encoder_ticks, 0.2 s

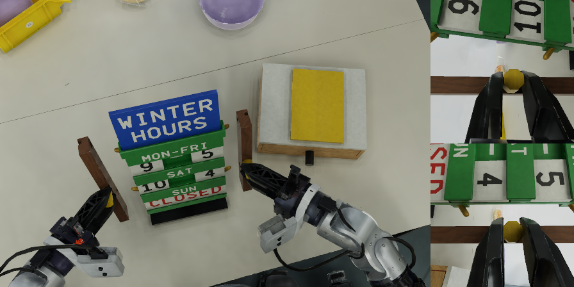R joints 2 -41 -6 -40 -29 -14 33, 267 -90 170, 71 68 -17, 24 0 97, 15. L joints -2 43 14 -25 16 -24 -43, 284 127 159, 67 -72 -21, -34 -4 -94, 15. Camera 77 9 939, 30 -8 -95, -24 -97 0
2066,1580,1983,1589,1718,1890,2428,15,2025,2536,2210,1762,2226,1771,1562,15

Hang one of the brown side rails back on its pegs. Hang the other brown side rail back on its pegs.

2062,1584,1989,1596,1712,1873,2414,0,2038,2526,2220,1741,2245,1754,1579,0
